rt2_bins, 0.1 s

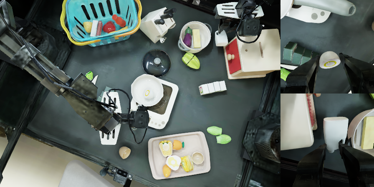R 319 -157 74, -24 -3 -97, -38 92 6, 21. L -136 105 82, 1 2 -100, -93 -36 -2, 36. Camera -108 14 706, 14 5 -99, 37 -93 1

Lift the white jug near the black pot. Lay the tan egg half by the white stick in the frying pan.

0 128 128 128 128 128 128 255 128 128 128 128 128 128 255
